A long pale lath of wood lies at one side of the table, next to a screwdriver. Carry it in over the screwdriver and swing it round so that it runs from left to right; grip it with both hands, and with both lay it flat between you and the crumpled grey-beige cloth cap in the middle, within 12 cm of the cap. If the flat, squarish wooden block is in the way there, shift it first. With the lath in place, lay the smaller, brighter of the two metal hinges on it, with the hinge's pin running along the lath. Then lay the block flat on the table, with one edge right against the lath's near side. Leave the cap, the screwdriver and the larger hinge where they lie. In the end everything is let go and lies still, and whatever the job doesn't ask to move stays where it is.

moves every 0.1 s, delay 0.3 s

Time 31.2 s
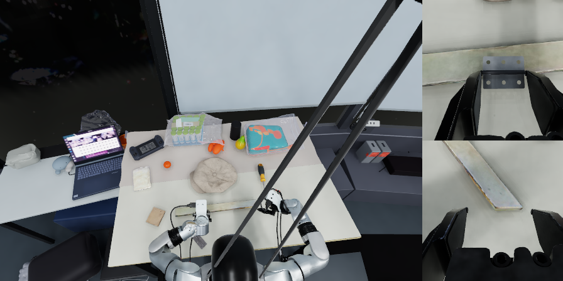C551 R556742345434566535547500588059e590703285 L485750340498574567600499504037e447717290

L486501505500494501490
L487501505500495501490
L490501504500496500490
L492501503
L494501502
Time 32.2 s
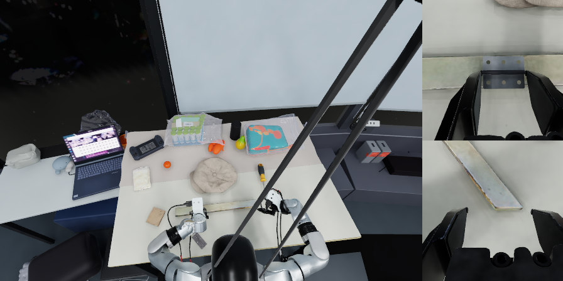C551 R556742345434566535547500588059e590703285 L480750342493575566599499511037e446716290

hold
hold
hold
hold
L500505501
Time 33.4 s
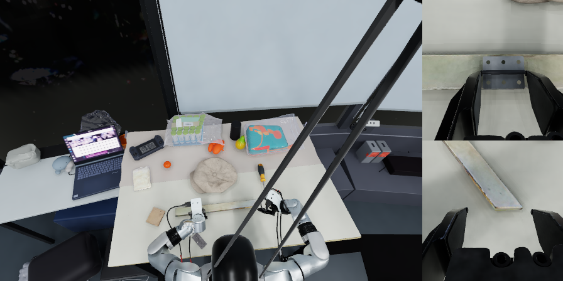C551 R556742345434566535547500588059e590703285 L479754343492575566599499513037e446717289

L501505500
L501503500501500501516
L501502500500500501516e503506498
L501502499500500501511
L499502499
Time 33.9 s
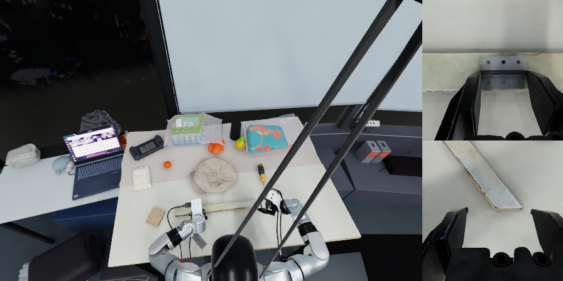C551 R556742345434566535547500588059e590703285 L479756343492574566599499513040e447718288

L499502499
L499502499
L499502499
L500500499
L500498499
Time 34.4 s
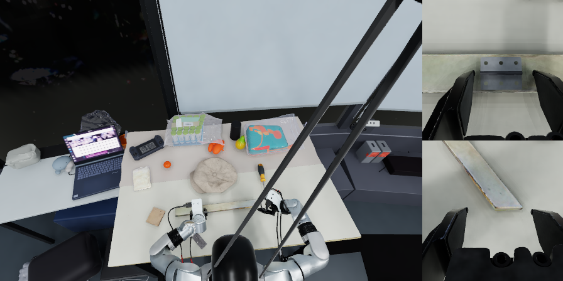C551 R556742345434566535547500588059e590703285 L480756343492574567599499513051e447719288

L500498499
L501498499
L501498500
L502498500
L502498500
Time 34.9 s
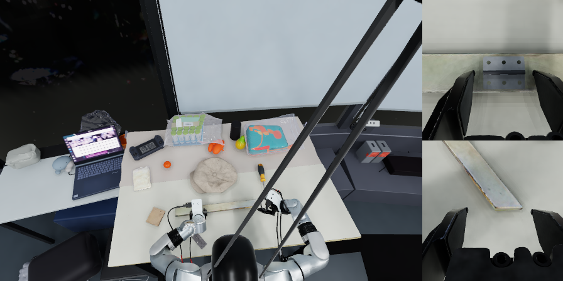C551 R556742345434566535547500588059e590703285 L479756343490574566599501513051e447719288

L502498500
L502498500
L501498500
L501498501
hold
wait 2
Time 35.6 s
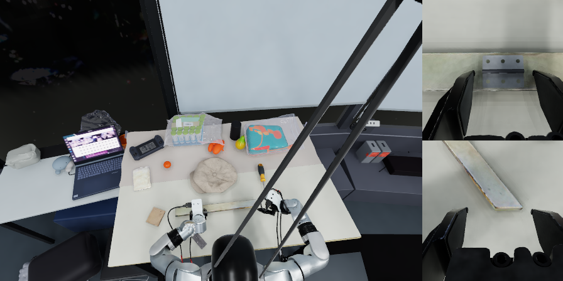C551 R556742345434566535547500588059e590703285 L479756343491574566599501513051e447719288

L499486501
L497473500500501500500
L483475498502505500530
L471486495504508500530
L463493495505509500518
L464493497507511499500
L462492499508511499500
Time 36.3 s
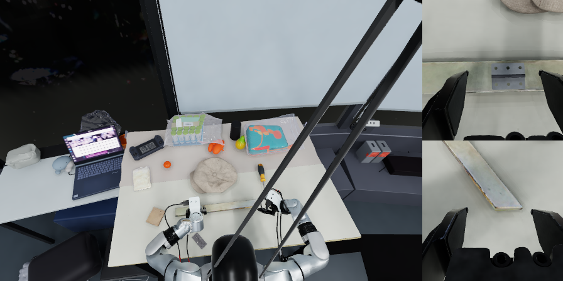C551 R556742345434566535547500588059e590703285 L473749342493574567600501510078e443713285

L461492500509510499500
L472491504508507499500e492482479
L470492506509507500500e495484482
L466493504509508500500
L455494501509509501500
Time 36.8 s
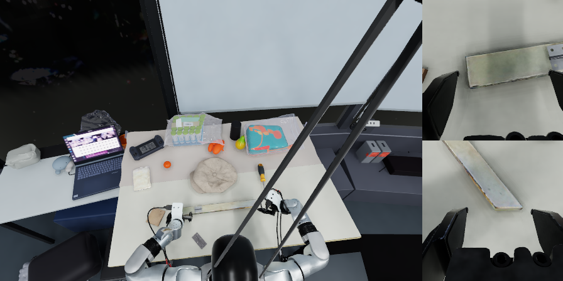C551 R556742345434566535547500588059e590703285 L457749338505570571600499495080e434700271

L467491505509507500500
L466492506509507501500
L465497503508508501500
L459501499506507502500
L464501499505506501500
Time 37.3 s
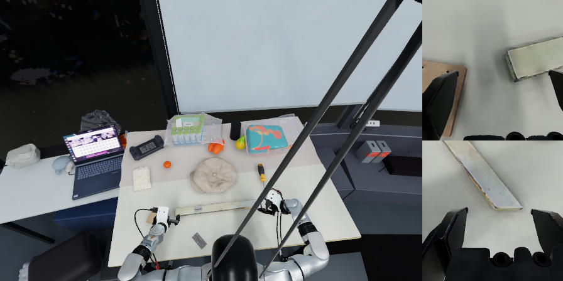C551 R556742345434566535547500588059e590703285 L446749337516563576598496482080e432695265

L475502498503503502500
L479504497502502502500
L481504497501503502500
L480504497501502502500
L481505496500502502500
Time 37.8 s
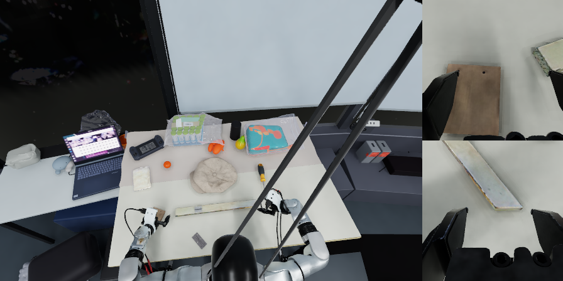C551 R556742345434566535547500588059e590703285 L434750337523557579596497473080e433698264

L484504496
L484504496500501501500
L485504496500501501500
L485504496501501502500
L487503496
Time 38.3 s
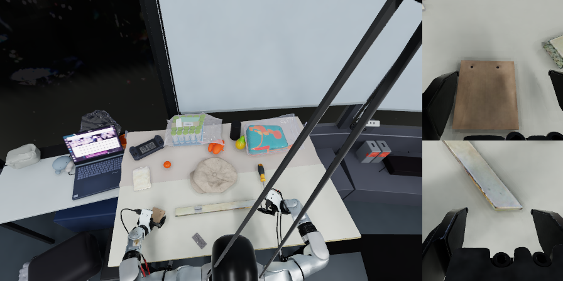C551 R556742345434566535547500588059e590703285 L429751336527555579595497469080e433701265

L490502497
L493501498
L494501498
L494501498
L494501498
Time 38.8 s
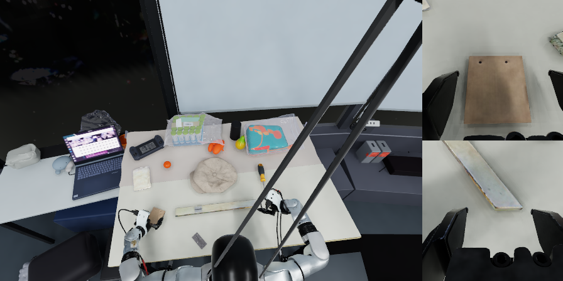C551 R556742345434566535547500588059e590703285 L427751336528554579595498467080e433703265

L495501498
L497501498
L498501499
hold
hold
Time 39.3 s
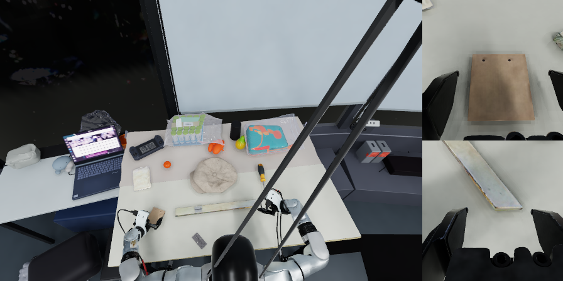C551 R556742345434566535547500588059e590703285 L426752335527555579595499468080e433703265

hold
hold
L500507502499500500500
L501515504497500501500
L501523503495499501500
L500527501494499501500
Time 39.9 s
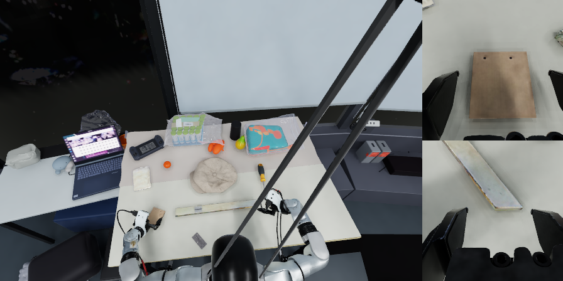C551 R556742345434566535547500588059e590703285 L425752336527555579595500468080e434704266

L500521499495499501500
L500515498497500501500
L500508497498500500474
L500504499499500499474
L501502499500500499485
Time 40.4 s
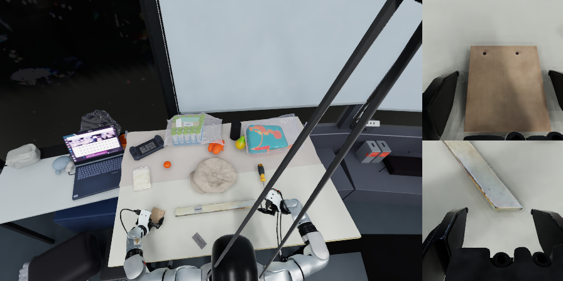C551 R556742345434566535547500588059e590703285 L426759337526559577595499469080e435708269

L502502500500500500488
L502502500500500500489
L502502499499500500489
L502495499
L502488499
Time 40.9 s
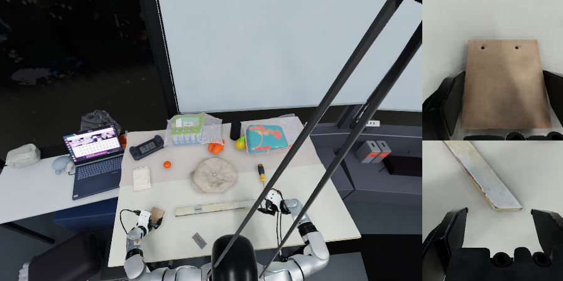C551 R556742345434566535547500588059e590703285 L425760337525559577595500469067e435708269

L501481500
L501474503
L501480504
L501488504
L501494504
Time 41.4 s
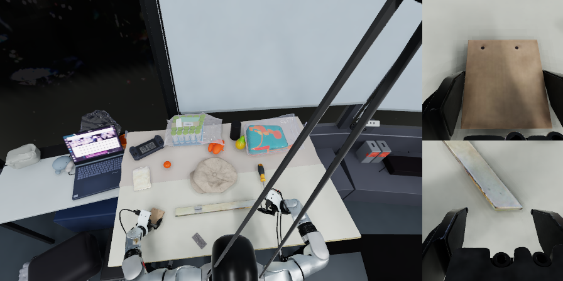C551 R556742345434566535547500588059e590703285 L425756336525561575595500468067e434705268

L500495503
L500495503
L499495503
L499497502
L499498501
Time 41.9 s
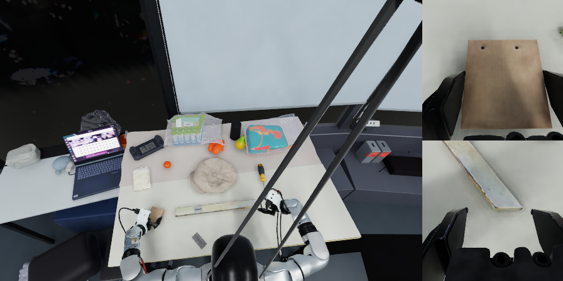C551 R556742345434566535547500588059e590703285 L426754336526560575595499468067e433703267

L499498501
L500498501
hold
hold
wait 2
L513498498500498500490
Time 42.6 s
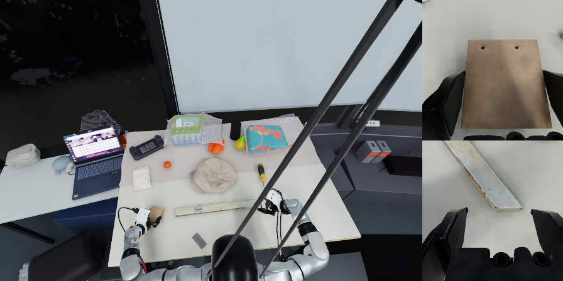C551 R556742345434566535547500588059e590703285 L426753337525560576595499469067e433701267

L525496497500495500490
L539493497501494499490
L544491499502494498490
L545491499502493498490
L545493498502493498490
L545495497501493498490
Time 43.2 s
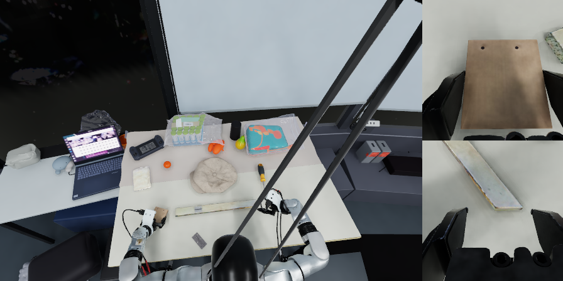C551 R556742345434566535547500588059e590703285 L435752335519561577597501476067e433698264

L544498494500493499490
L533501494499495499490
L533504492498495499490
L535505492498494500490
L544505490498494499490
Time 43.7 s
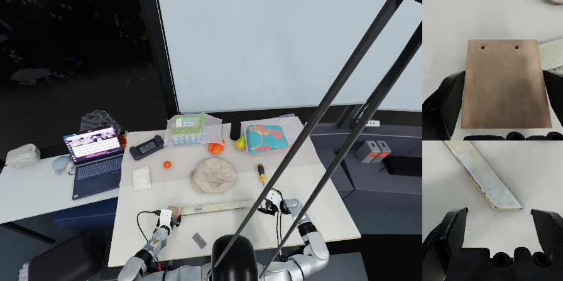C551 R556742345434566535547500588059e590703285 L453748335511558581599500486067e433698264

L533507489497496500490
L533507489497496501490
L535506490498495501490
L545504490499495500490
L532504491499497501490
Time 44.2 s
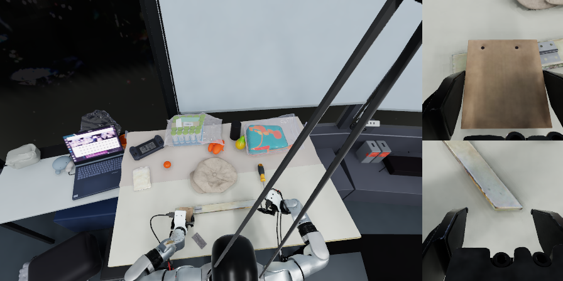C551 R556742345434566535547500588059e590703285 L466749334502559581600500497067e436709268

L533504491499497502490
L533504492500496502490
L539502493500497500490
L530502493500497502490
L519502495
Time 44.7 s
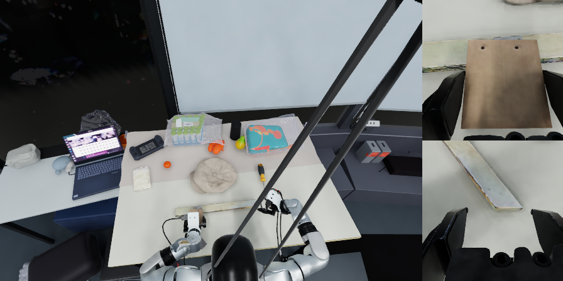C551 R556742345434566535547500588059e590703285 L482750332496559581600498506067e444722274

L514506496500499501490
L512509497
L514510497e516514492
L512509497501500500490e515513490
L511506498
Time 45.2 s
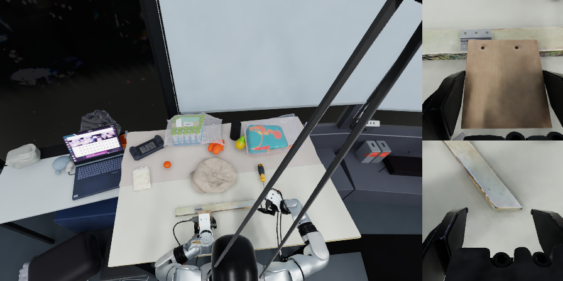C551 R556742345434566535547500588059e590703285 L489752331491560580599500511067e453731278

L509504500
L510505498
L512506497501501499490
L512504497e513509491
L510501497e510507491
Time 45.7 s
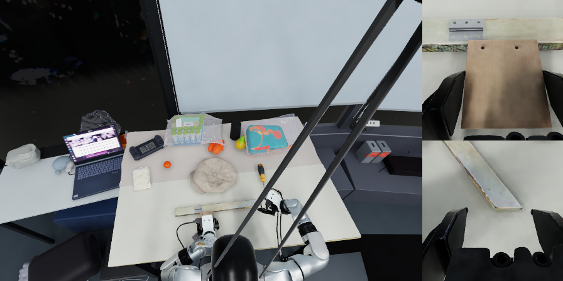C551 R556742345434566535547500588059e590703285 L491755331489559580599502513067e457734275

L507498498
L505497499
L507498498
L507498498
L506498498
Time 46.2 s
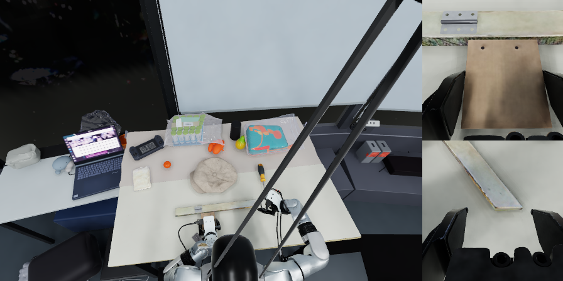C551 R556742345434566535547500588059e590703285 L492757331488559580599501514067e460736274

L505498499
L503499499
hold
hold
hold
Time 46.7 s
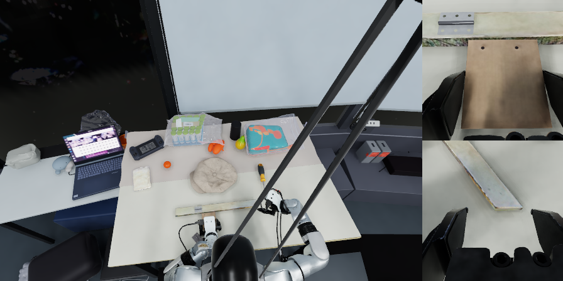C551 R556742345434566535547500588059e590703285 L493756330490559580599501512067e460736273

hold
L500503501
L500506501
L499509501
L498510501
L498507503e505504494
L498505505e506504495
